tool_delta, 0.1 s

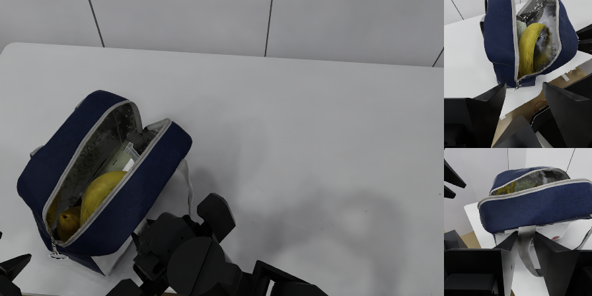R -107 513 218, -69 35 64, 67 -3 74, 17. L -270 483 183, 38 70 60, 84 1 -54, 51. Camera 673, 0 82 57, 100 0 0

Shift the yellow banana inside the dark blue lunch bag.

R497500499500500500483 L543514481494497506499
